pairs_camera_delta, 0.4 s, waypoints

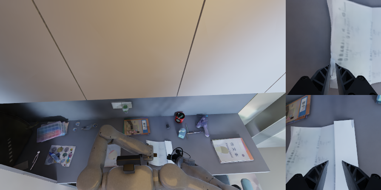R 227 503 1155, -30 10 95, 94 19 27, 25. L 42 522 1157, 1 49 87, 100 -1 -1, 9. Camera 1277, -1 -63 -78

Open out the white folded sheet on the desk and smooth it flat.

R: position x=-1 y=+0 z=+0 rotation rx=+0.0 ry=+0.3 rz=+0.4 grip=+1 | L: position x=+1 y=+1 z=+2 rotation rx=+0.0 ry=+0.0 rz=+0.1 grip=-9
